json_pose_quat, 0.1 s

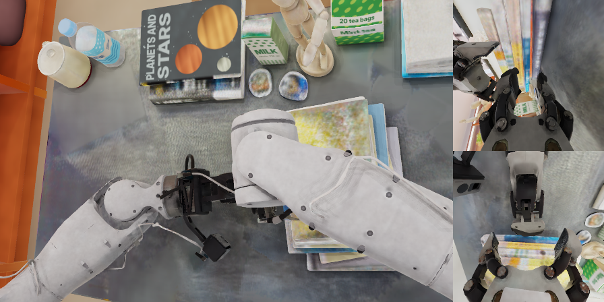R 339 15 83, -6 35 -94, 99 16 0, 119. L 339 17 52, 17 -96 -22, -4 22 -97, 34. Camera 300 -203 754, 13 38 -91, 6 -92 -38
{"right": {"position": [0.339, 0.015, 0.083], "rotation": [0.137, -0.636, -0.751, -0.114], "gripper": 0.119}, "left": {"position": [0.339, 0.017, 0.052], "rotation": [0.052, -0.069, 0.779, -0.621], "gripper": 0.034}}

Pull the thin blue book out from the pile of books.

{"right": {"position": [0.340, 0.014, 0.075], "rotation": [0.135, -0.634, -0.754, -0.111], "gripper": 0.120}, "left": {"position": [0.340, 0.013, 0.052], "rotation": [0.053, -0.063, 0.779, -0.622]}}
